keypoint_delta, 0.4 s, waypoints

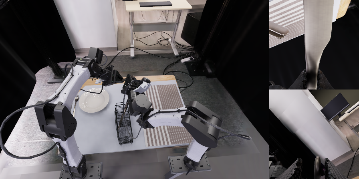R -25 498 486, -14 -23 96, 70 66 26, 29. L -76 545 509, 73 65 22, 6 -39 92, 14. Camera 815, -1 78 63, 100 1 0

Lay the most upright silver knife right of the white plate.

R502505484497499499504504501 L499495499500503491502494517
